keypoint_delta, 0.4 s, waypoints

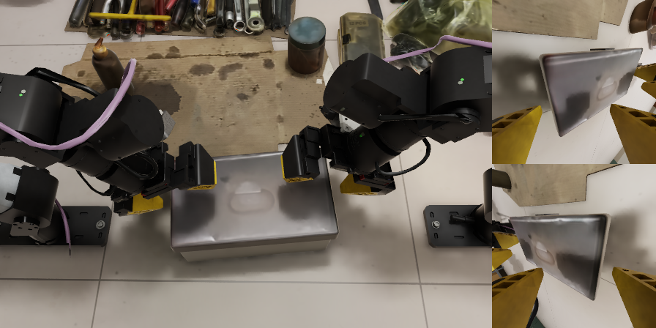R 79 586 284, -52 85 -4, 85 53 4, 94. L -121 585 270, 53 85 3, 85 -53 7, 94. Camera 707, -4 88 47, 100 5 0

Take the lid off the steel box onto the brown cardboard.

R492499497501501501501501501 L506499498500500501500499503
